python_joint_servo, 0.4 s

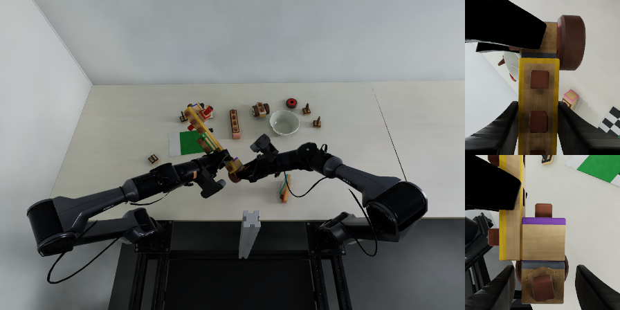R joints 35 78 -36 76 42 -70, 183 -13 183, 7 79 -61, 74 -45 -50, 50. L joints -55 60 -32 16 13 91, 199 52 221, 53 -60 -60, -11 65 -75, 31. Camera -170 16 934, 48 1 -88, 2 -100 0
right.servo_j([0.609, 1.369, -0.631, 1.320, 0.728, -1.222])
right.gripper.move(0.050)
left.servo_j([-0.965, 1.049, -0.556, 0.280, 0.232, 1.581])
left.gripper.move(0.031)

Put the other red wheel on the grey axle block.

right.servo_j([0.422, 1.289, -0.801, 1.077, 0.885, -1.041])
right.gripper.move(0.051)
left.servo_j([-0.965, 1.049, -0.558, 0.274, 0.231, 1.584])
left.gripper.move(0.000)
